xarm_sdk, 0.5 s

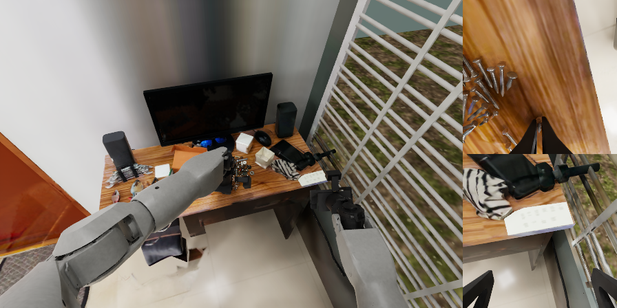R 586 -277 91, 77 -5 -63, 3 -99 12, 89. L 632 95 12, 1 0 -100, -100 10 -1, 5. Base. Camera 161 61 826, 63 0 -77, 0 -100 0
right.set_servo_cartesian([585.7, -277.1, 91.3, 169.5, -49.8, 9.6])
right.set_gripper_position(840)
left.set_servo_cartesian([632.0, 94.7, 12.0, -179.4, 0.1, -95.7])
left.set_gripper_position(44)
base.move(0.0, 0.0, 0.0)

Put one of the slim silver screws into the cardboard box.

left.set_servo_cartesian([614.8, 91.3, 25.6, -182.2, -0.3, -96.6])
left.set_gripper_position(10)
base.move(-0.1, 0.0, 0.0)
